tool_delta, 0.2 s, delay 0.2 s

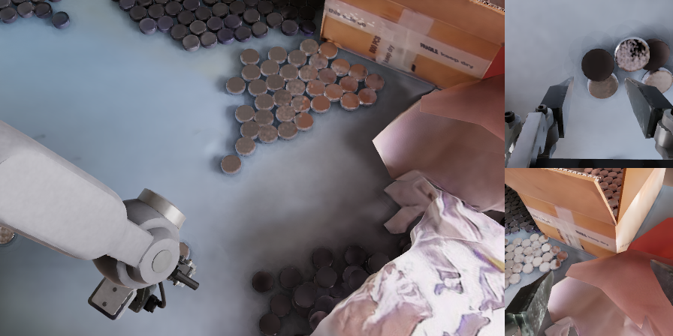R 388 683 392, -15 57 81, 99 3 16, 88. L -131 920 225, 0 99 15, -84 -8 54, 47. Camera 977, 0 92 39, 100 0 0

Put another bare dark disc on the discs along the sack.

L504498518491503500501
